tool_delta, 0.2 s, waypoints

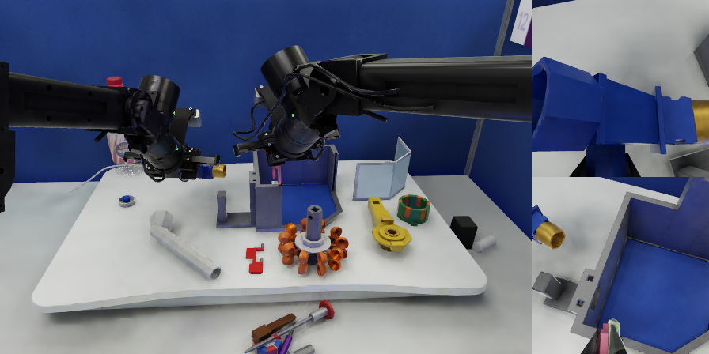R 18 309 637, -26 68 69, 94 0 35, 4. L -155 377 702, 15 73 66, 98 -2 -19, 22. Camera 465, 0 48 88, 100 0 0

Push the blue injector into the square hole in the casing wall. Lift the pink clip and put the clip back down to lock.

R492506483515500489496 L483523478511499491478
